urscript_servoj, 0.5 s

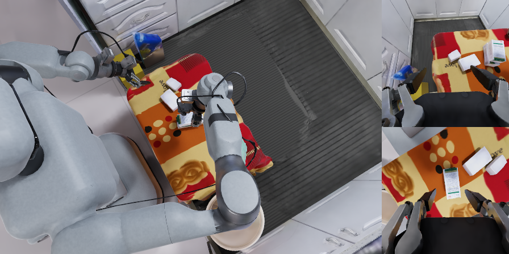R joints 28 72 -83 85 14 0 -67, 405 18 661, -15 8 -98, 46 89 0, 71. L joints 114 -36 -39 -134 -61 26 -24, 330 282 661, 65 -11 -75, -11 -99 5, 100. Camera 269 -211 1700, 10 18 -98, 87 -50 0
servoj([0.4919, 1.2654, -1.4551, 1.4757, 0.2506, -0.0046, -1.1754]) # right
rq_move(74) # right
servoj([1.9904, -0.6253, -0.6851, -2.3354, -1.0572, 0.4541, -0.4253]) # left
rq_move(0) # left

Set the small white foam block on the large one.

servoj([0.5443, 1.0149, -1.4555, 1.6530, 0.3036, -0.1860, -1.1497]) # right
rq_move(71) # right
servoj([1.3437, -0.8772, -0.1738, -2.1972, -1.3170, 0.6103, -1.0680]) # left
